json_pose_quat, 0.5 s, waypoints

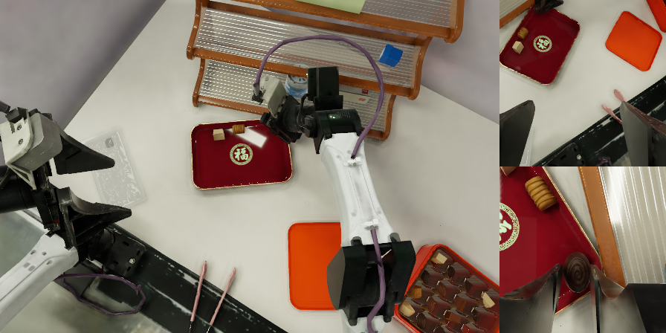R 443 102 49, 2 71 -70, 99 6 9, 26. L 135 213 319, 71 -56 -44, -50 -83 24, 86. Camera 150 -2 761, 23 14 -96, 51 -86 0
{"right": {"position": [0.443, 0.102, 0.049], "rotation": [0.252, -0.618, -0.684, -0.294], "gripper": 0.026}, "left": {"position": [0.135, 0.213, 0.319], "rotation": [0.239, 0.832, -0.167, 0.472], "gripper": 0.086}}

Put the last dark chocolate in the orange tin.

{"right": {"position": [0.426, 0.066, 0.114], "rotation": [0.239, -0.629, -0.677, -0.300], "gripper": 0.019}}
